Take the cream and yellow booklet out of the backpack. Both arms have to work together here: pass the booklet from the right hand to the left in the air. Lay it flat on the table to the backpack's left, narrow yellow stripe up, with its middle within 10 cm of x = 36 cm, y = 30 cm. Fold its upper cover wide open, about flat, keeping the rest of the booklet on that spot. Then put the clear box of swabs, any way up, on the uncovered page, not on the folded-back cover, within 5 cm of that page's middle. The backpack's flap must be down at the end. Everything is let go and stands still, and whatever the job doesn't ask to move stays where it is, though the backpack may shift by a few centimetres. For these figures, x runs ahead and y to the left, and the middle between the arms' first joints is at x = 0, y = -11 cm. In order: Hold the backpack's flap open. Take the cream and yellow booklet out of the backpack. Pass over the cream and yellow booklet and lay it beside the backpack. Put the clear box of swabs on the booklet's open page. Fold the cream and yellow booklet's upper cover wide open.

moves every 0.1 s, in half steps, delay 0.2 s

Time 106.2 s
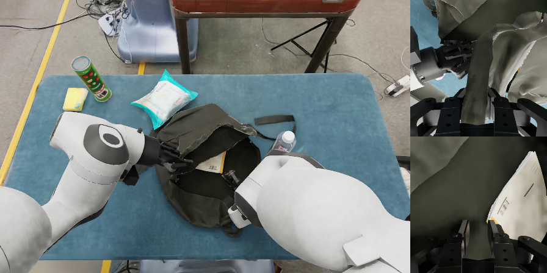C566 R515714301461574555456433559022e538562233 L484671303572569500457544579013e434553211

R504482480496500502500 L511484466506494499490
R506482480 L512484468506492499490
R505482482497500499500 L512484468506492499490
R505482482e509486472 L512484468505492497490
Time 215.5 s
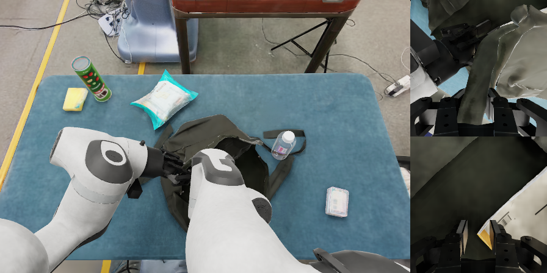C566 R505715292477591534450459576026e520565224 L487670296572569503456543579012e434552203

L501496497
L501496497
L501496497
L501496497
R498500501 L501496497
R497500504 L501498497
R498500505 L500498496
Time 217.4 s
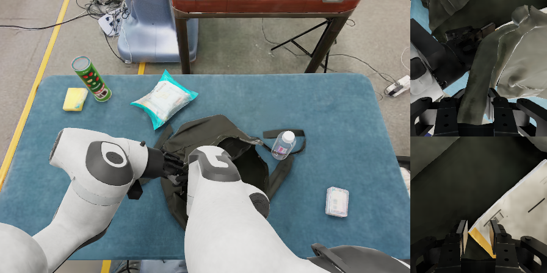C566 R504714294478591534450459576026e520565225 L487670296572569504455543579012e434552202

R499502503
R499504503
R499504503
R499506503
R501504502
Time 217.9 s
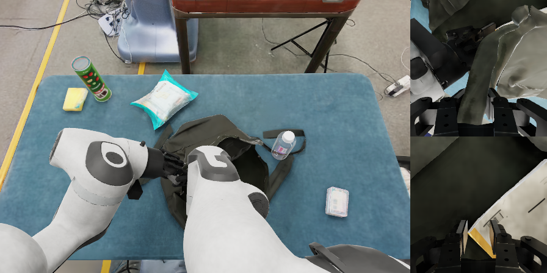C566 R504715295478591534450459576026e520566225 L487670296572569504455543579012e434552202

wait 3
R499502503501500502500
R500502504504500503500
R499500507504500505500
R499500507507500506500
R499500507511500508500
R502500508513498509500
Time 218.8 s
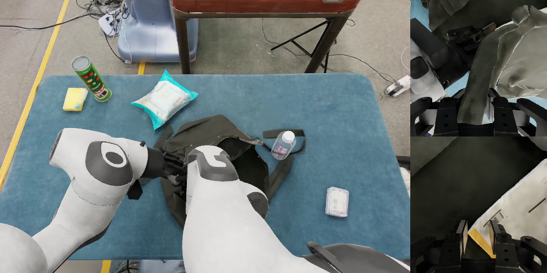C566 R504715295478591534450459576026e519566225 L487670296572569504455543579012e434552202

R503498507516498510500
R504498503515496508500
R504498498515496508500
R505498496515496508500
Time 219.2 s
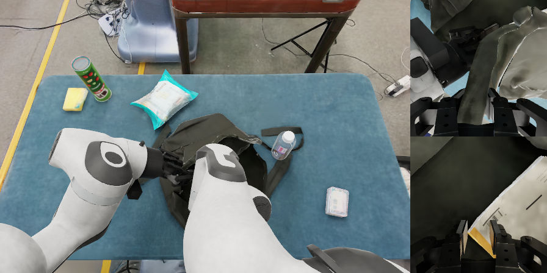C566 R503715297474589539452454575026e519566224 L486670296572569504455543578012e434552202

R505498496517496508500
R505498496517496508500e487498473
R504496498517496508500e485500472
R503496496515496508500
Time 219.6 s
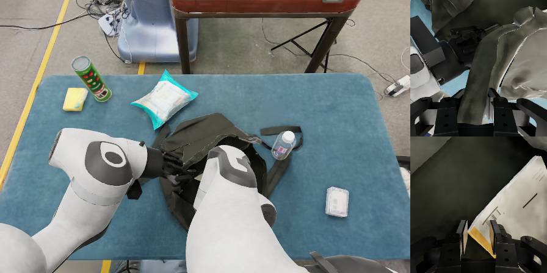C566 R503715297471585543454448572026e518566223 L486670296572569504455543578012e434552202

R503496496517496508500
R503496496517496508500
R502496499518496509500
R502494499518496509500e482504475
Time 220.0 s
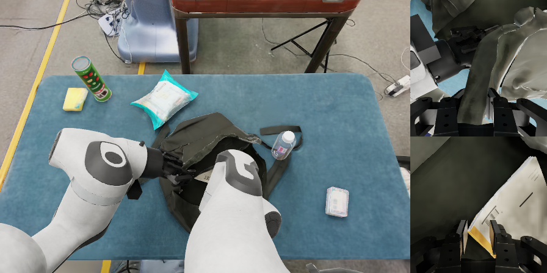C566 R504714297467582548455442568026e517566221 L486670296572569504455543578012e434552202

R502494499518496509500e478506473
R501494497517496508500
R500494496517498508500
R500494496517498508500
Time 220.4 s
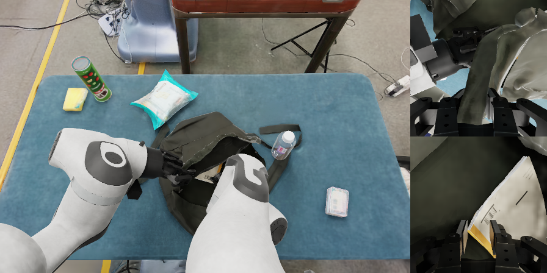C566 R504714298463577552457436564026e515566219 L486670296572569504455543578012e434552202

R500492496518496509500
R500490496518496509500
R501490497518496509500e482506480
R499488498519496509500e481508478
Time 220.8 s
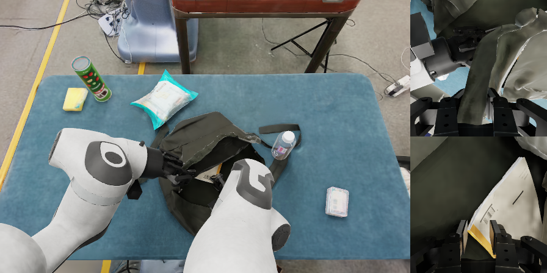C566 R504714298459573555459431560026e514567218 L486670296572569504455543578012e434552202

R500488500519498507500
R499486498519498507500
R500484500519496507500
R500484500519496509500
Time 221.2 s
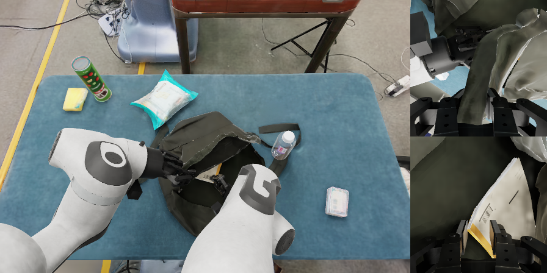C566 R504714299455568558461426556026e512568218 L486670296572569504455543578012e434552202

R502484499516498506500
R504486498513500505500
R505486496510500502500
R503484496510500502500
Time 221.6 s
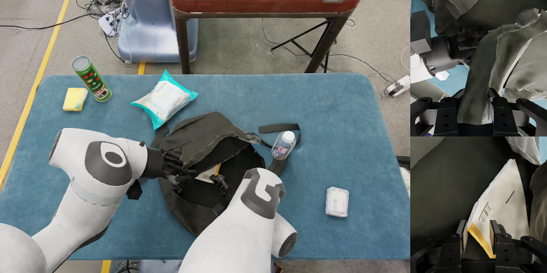C566 R503714299452564561463423551026e510569217 L487670296572569504455543579012e434552202

R505484496510502502500
R502486495507502501500
R498490492
R497494493
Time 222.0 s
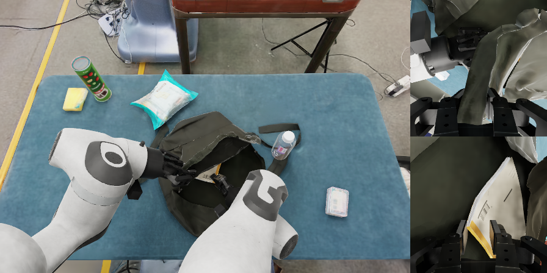C566 R504713300452561563463421549026e509570217 L487670296572569504455543579012e434552202

R497494495
R499494498
R500494500
R500494500
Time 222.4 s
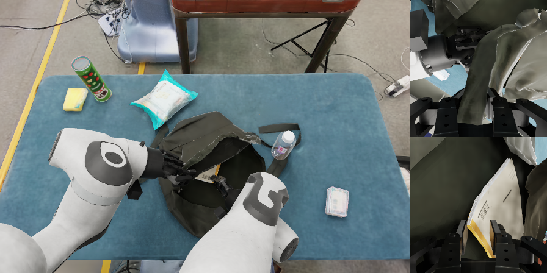C566 R504712299452561563462421548026e509569216 L487670296572569504455543579012e434552202

R500496500
hold
hold
R504500503
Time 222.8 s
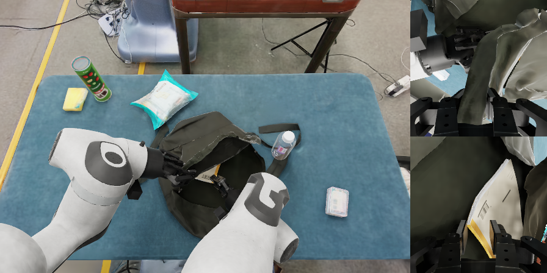C566 R504712298452561563463420548026e510569216 L487670296572569504455543579012e434552202

R504500505
R504500505
R504500505
R502500504500500500474
R502502504500500500474
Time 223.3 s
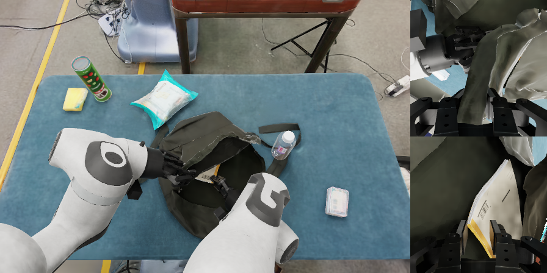C566 R503712298452560563464420548026e510569216 L487670296572569504455543579012e434552202

R502502504500500500476
R502502504500500500491
R499502503500500500493
R499502503498500501493
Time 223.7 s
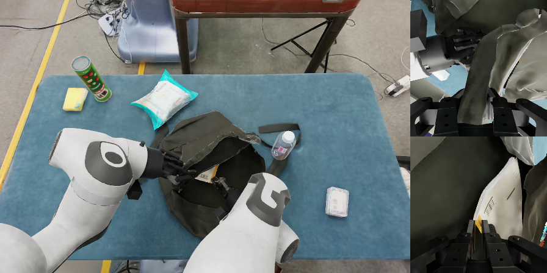C566 R504712298452560564463420548008e511569216 L487670296572569504455543579012e434552202

R499502503498500501493
hold
hold
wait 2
R496500502
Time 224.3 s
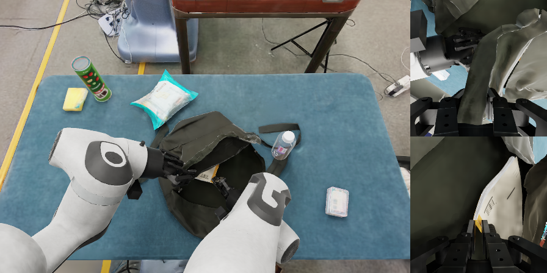C566 R504712299452560564463420548007e511569216 L487670296572569504455543579012e434552202

R496500500
R496500500
hold
hold
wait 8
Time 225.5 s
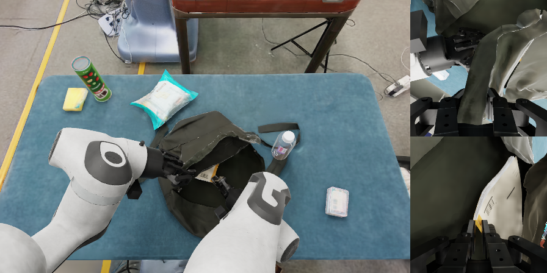C566 R504711299452560564464420548007e511568216 L486670296572569504455542579012e434552202

R506498493498498501493
R512496488496494502493
R517492485494492501493
R522490481493492503493
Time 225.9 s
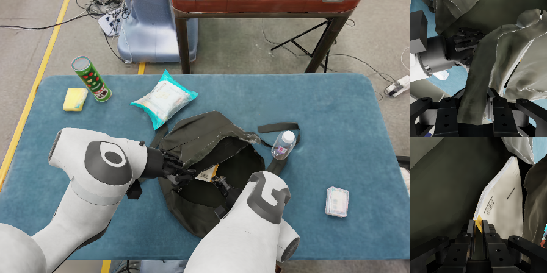C566 R504712299451561563464421549007e511568217 L486670296572569504455543579012e434552202

R527488477493494503493
R531488472493494503493
R536488468493494503493
R538490464493494503493e568466517
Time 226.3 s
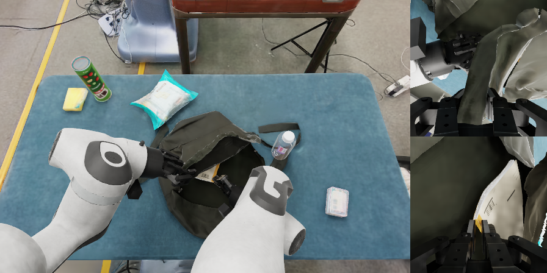C566 R505710299448563558461422549007e513567218 L487670296572569504455543578012e434552202

R538490462491494504493e570466518
R538492462491494504493
R539490462493492503493
R539492460494492505493
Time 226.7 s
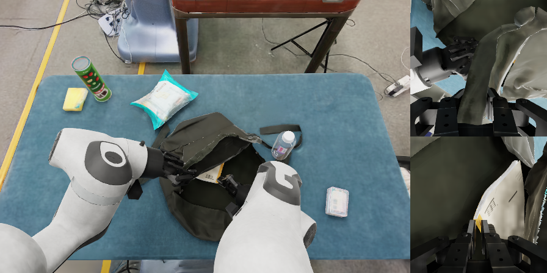C566 R509709298445565553459424550007e519564219 L487669296573569504455543578012e434552202

R537494461494492505493
R531494463494492505493
R526496466494494505493e552480507
R521496466494494505493
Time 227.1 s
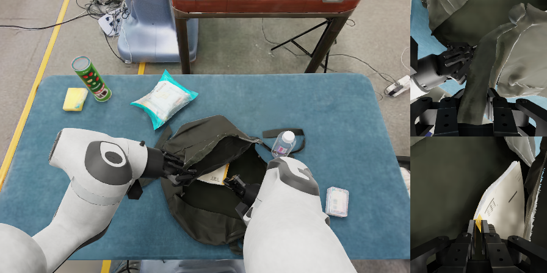C566 R514708296443566548456425550007e525562221 L487669296573569504455543578012e434552202

R521496466494496505493
R521496466494496505493
R518498467495496504493
R512500468
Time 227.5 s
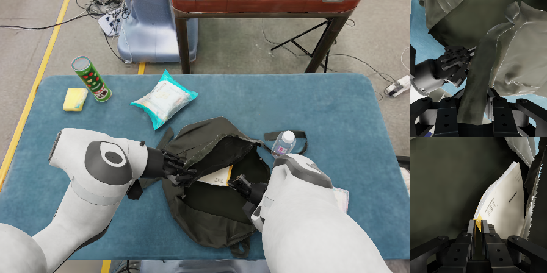C566 R517707295441567544455426550007e530560222 L487669296573569504455543579012e434552202

R506502471
R504502471
R502504472
R502504472
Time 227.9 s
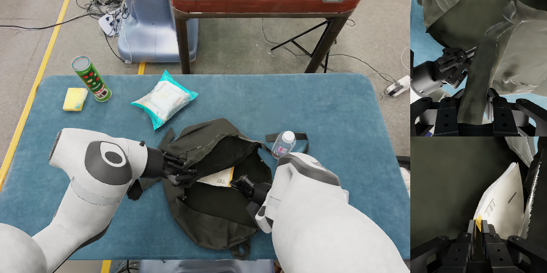C566 R519706295440567543454427550007e532559223 L487669296573569504455543579012e434552202

R503502474
R501502479
R500500487
R498500492
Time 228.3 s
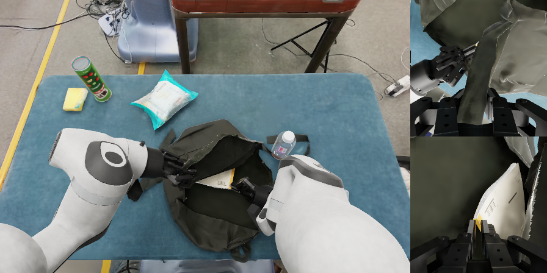C566 R519706292439567543455427552007e533559223 L487670296572569504455543579012e434552202

R498500496 L496500502
L497500504
L497500504
R498500505 L497500504
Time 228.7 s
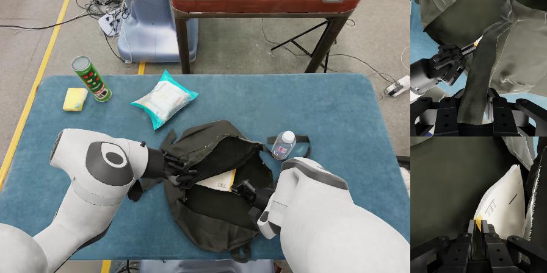C566 R519706291439567542456427552006e535558222 L487670295572569504456543579012e434552202

R498500505 L497500504
R499500507 L497500504
R499500507 L497500504
R501500506
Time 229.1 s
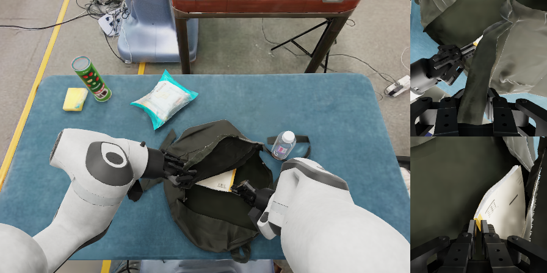C566 R519706290438567542456426551006e535558222 L487670295572569504455543579012e434552202

R501500506
R501500506
R504500500 L497500508
R508500494 L495500513
R513500490 L494500520
R514500482 L492500526
R513500476498498501495 L492502530
R511498471 L493504532
R508496470 L495506531
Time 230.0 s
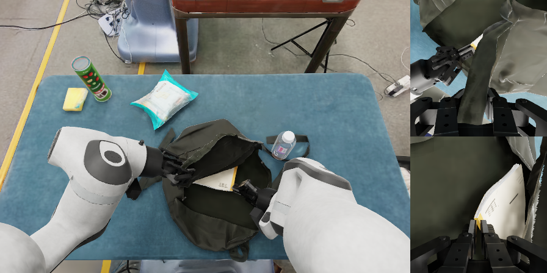C566 R521706291439567543455426551005e535558222 L486669297572569504455541579012e434552202

R506494471 L497508530
R503494474499498503495 L498508525
R503494474 L498508525
R504496476 L500508524
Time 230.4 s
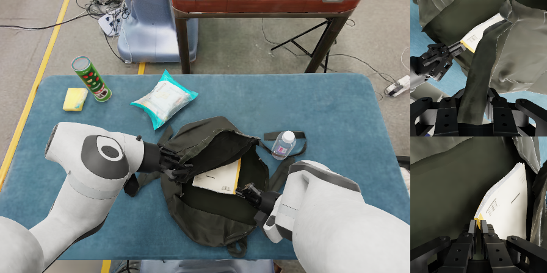C566 R523706288438567542455426550005e538557222 L484669300571570505455541579012e434552204

R503496479 L501508522
R500498482e546490494 L503508516
R498498486 L504508514
R497498488 L505508511
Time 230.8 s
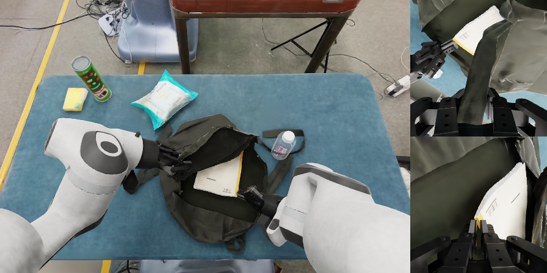C566 R524706286438566542455426550005e541557222 L483669302571570505454540579012e434552205

R498498490 L507506510
R499498489 L507506510
R500498491 L507506510
R499498494 L506504508
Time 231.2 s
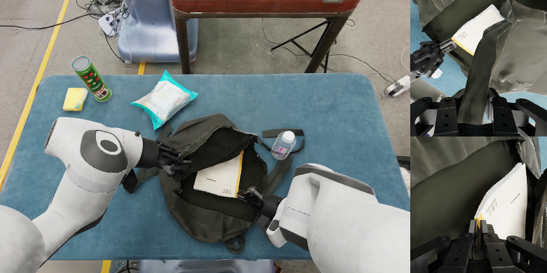C566 R524706285438566542455426550005e544556221 L483669302571570505455541579012e434552207

L506502504
L504500500
L505498496
L504496494
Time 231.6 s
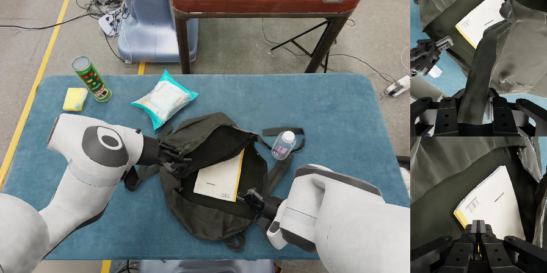C566 R524705284438566541455426551001e547555221 L483670304572569504455542579012e434553209

R502502504 L504496494
R502502504 L504496494
R502502504 L504496494
R502502504 L504496494
R502502504 L504496494
R502502504 L504496494
R502502504 L502496495
R502502504 L500496496
R502502504 L500496496
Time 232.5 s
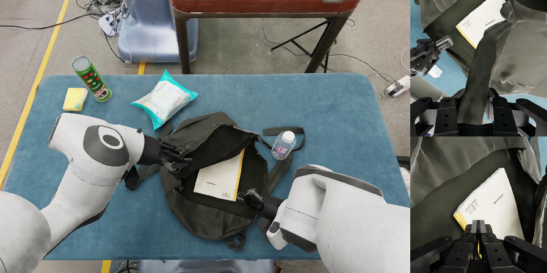C566 R524705284437566541455426551001e547555221 L484670304572569503455543579012e434553210

R502502504 L500496496
R498502501494506487532 L500496496
R495502498487514477532 L500496496
R484498494482522471531 L500496496
R464488490479524474517 L498496496
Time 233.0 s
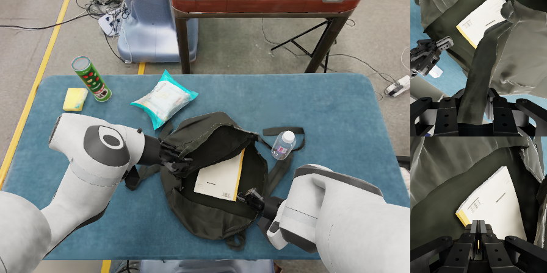C566 R525706284441569541453429552009e547555221 L484670304572569503455543579012e434553210

R458484486477526475500 L498498496
R465486486477528475500
R471490489477530475500
R475496490477530475500
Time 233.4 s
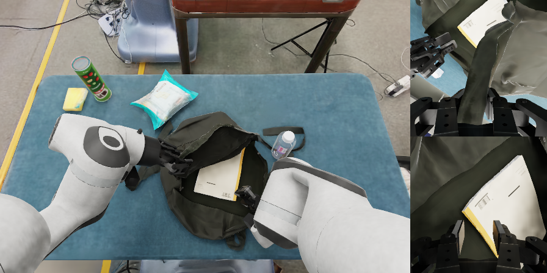C566 R524707284459582540447443563033e548554218 L484670303572569503456543579012e434552209

R483506492478530477500
R491518495480528476500
R499530498481522478500
R504538500484520481500
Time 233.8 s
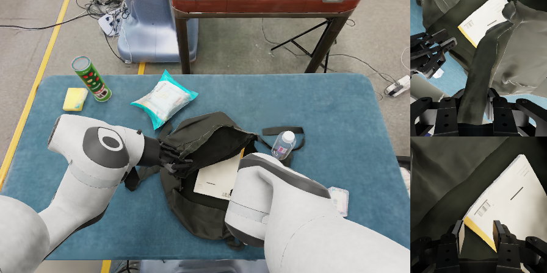C566 R520705282472590534450456575033e542555217 L484670303572569503456543579012e434552209

R511534504489516485500
R514530507493514490500
R514524511495512494500
R510514511496510497500
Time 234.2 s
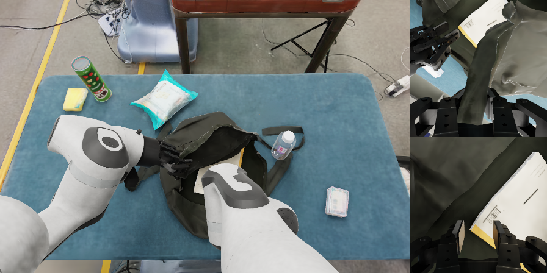C566 R519709281482594528452467581033e531558216 L484670303572569504455543579012e434552209

R503514512497508499500
R498516510498506501500
R496520511
R495522509
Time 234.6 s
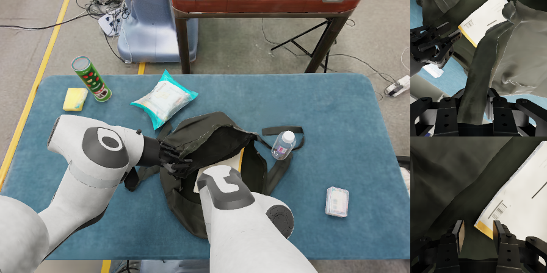C566 R520711281486595527453469583033e526560217 L484670303572569504455543579012e434552209

R497518508499506503500
R499514507501506502500
R497510508501508502500
R496506506501508502500e493506510
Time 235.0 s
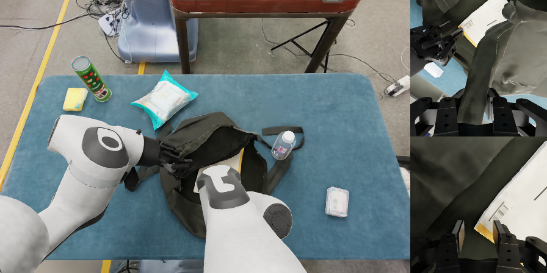C566 R520713282486595527452470583033e524561217 L484670303572569504455543579012e434552209

R494504507501506502500e497504508
R496504506501506502500
R501502506
R503500505
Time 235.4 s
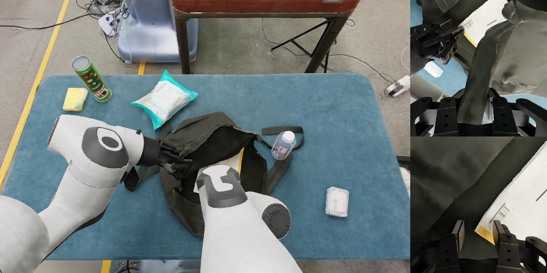C566 R520714282486595526454470583033e523562218 L484670303572569504455543579012e434552209

hold
hold
hold
hold
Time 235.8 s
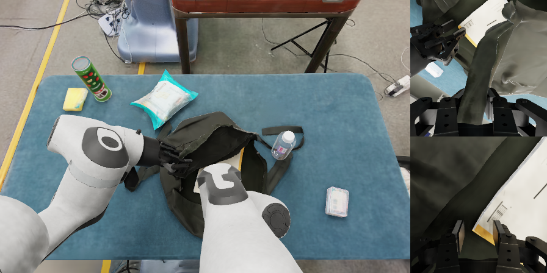C566 R520714283486595527455469584033e522562218 L484670303572569504455543578012e434552209

R499500503 L503500496
R496500506 L504500494
R494500511 L505500491
R494500516 L507500486
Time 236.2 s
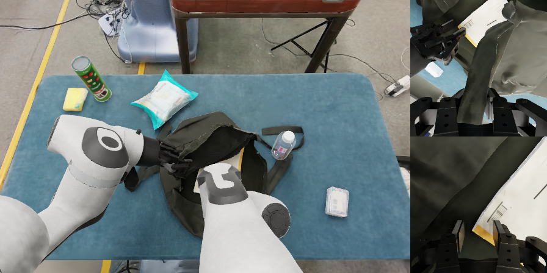C566 R520715283486595527455469584033e522562218 L484670303572569504455543578012e434552209

R495500518 L508500483
R496500520500500500500 L507500481
R497500521 L507500481
R498500523501500502500 L507500481
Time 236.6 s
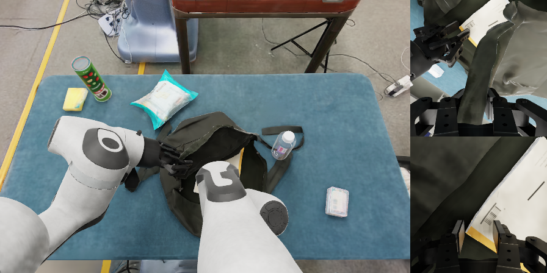C566 R518714285485595528455468584033e522563219 L484670302572569503455543578012e434552208

R496500524 L507500481
R494500525 L508500483
R492502526502500504500 L508500483
R492502526 L508498483
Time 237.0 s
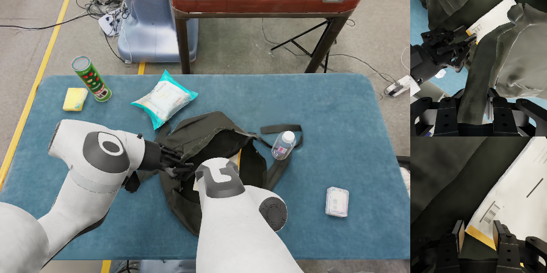C566 R518714288486595529455467583033e521563220 L485670300573568503455544578012e434552207

R492504526 L508498483
R493502528502500504500 L507500481
R493502528 L507500481
R493502528502498504500 L507500481
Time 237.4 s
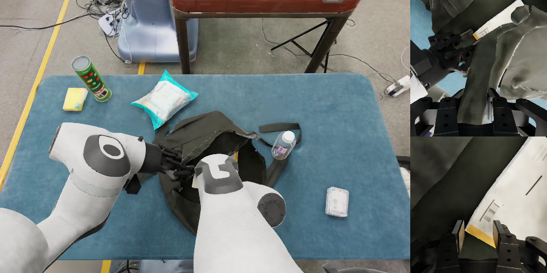C566 R518714291485594530455466583033e520564221 L486670299573568503455544578012e434552206

R493500528 L506500484
R496500529503498505500 L506498489
R496500529 L505498491
R497500530 L504498494
